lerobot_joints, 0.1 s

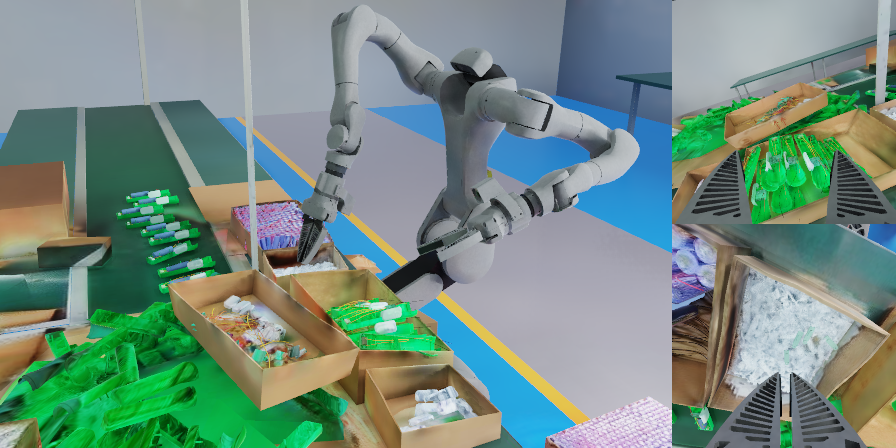R joints 49 3 -149 -121 -4 -10 21, 485 18 84, 41 14 -90, -32 95 0, 11. L joints 158 -5 -54 -157 -26 12 -31, 312 410 226, 94 -3 -35, -13 -95 -28, 119. Camera 1006 1684 818, -32 -88 -34, -94 34 0
{"right_j1.pos": 48.7, "right_j2.pos": 2.9, "right_j3.pos": -148.9, "right_j4.pos": -120.8, "right_j5.pos": -4.3, "right_j6.pos": -10.1, "right_j7.pos": 21.3, "right_grip.pos": 9, "left_j1.pos": 157.9, "left_j2.pos": -4.7, "left_j3.pos": -54.5, "left_j4.pos": -157.1, "left_j5.pos": -25.7, "left_j6.pos": 12.4, "left_j7.pos": -30.6, "left_grip.pos": 99}

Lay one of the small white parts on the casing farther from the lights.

{"right_j1.pos": 48.1, "right_j2.pos": 3.1, "right_j3.pos": -148.9, "right_j4.pos": -120.6, "right_j5.pos": -4.5, "right_j6.pos": -10.7, "right_j7.pos": 21.4, "right_grip.pos": 9, "left_j1.pos": 157.9, "left_j2.pos": -4.7, "left_j3.pos": -54.5, "left_j4.pos": -157.1, "left_j5.pos": -25.7, "left_j6.pos": 12.4, "left_j7.pos": -30.6, "left_grip.pos": 99}
